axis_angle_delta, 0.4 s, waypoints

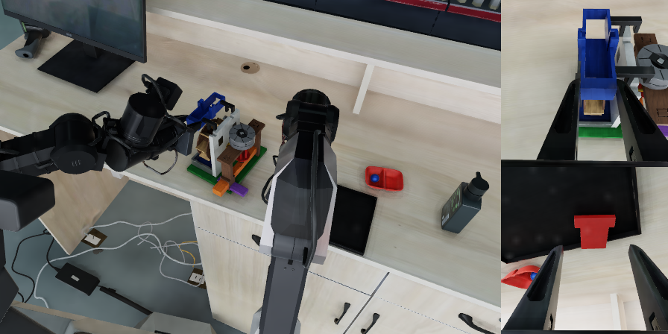R 368 -366 56, 29 -15 -95, 52 85 2, 52. L 371 -112 173, 87 -32 -37, -35 -94 0, 29. Camera -140 -330 704, 62 11 -78, 20 -98 2

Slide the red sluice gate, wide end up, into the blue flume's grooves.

right position: 0.8 -0.4 -4.0; rotation: -0.73 0.68 -0.02 0.7
left position: 0.0 0.0 0.0; rotation: 0.18 -0.53 -0.83 0.1; gripper: 1.7
